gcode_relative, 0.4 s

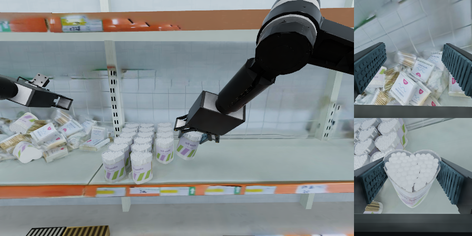R 558 -45 113, 73 23 -64, 3 -95 -31, 58. L 638 390 219, 95 21 -25, 8 -90 -43, 71. Base. Camera 93 0 318, 95 -1 -30, -1 -100 0

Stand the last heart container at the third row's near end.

T1 G91 G1 X-4.3 Y49.5 Z-24.3 A-13.4 B-5.3 C3.4 S53.4
T2 G91 G1 X0.0 Y0.0 Z0.0 A0.0 B0.0 C0.0 S72.7
